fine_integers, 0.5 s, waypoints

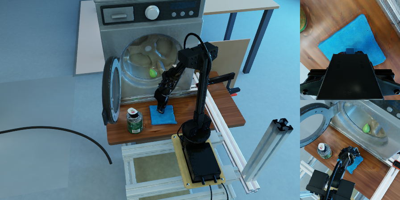R 204 79 56, 8 12 -99, 79 -61 -1, 15. Camera -459 236 806, 69 -11 -72, -16 -99 0
20353,7931,5562,-27471,-13479,-2000,1459

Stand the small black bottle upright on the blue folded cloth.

20434,7339,4426,-27550,-13287,-2240,0
